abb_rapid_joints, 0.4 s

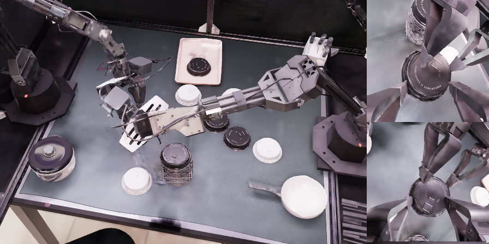R joints 24 44 -36 -40 75 54, -112 114 123, 49 40 -77, 84 -44 31, 54. L joints 6 -12 46 -49 42 56, -76 137 126, -50 -40 -77, -84 42 33, 54. Camera -718 -121 982, 59 11 -80, 18 -98 0
T_ROB_R: MoveAbsJ [24.0,44.1,-36.3,-40.5,75.2,54.4], vmax, fine, tool0;
T_ROB_R: g_MoveTo 53.6;
T_ROB_L: MoveAbsJ [6.4,-11.6,45.9,-48.8,41.9,56.4], vmax, fine, tool0;
T_ROB_L: g_MoveTo 53.6;

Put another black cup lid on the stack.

T_ROB_R: MoveAbsJ [31.9,26.0,-11.7,-42.0,70.6,58.9], vmax, fine, tool0;
T_ROB_L: MoveAbsJ [-8.4,-4.1,29.4,-38.3,34.0,28.9], vmax, fine, tool0;
T_ROB_L: g_MoveTo 53.2;
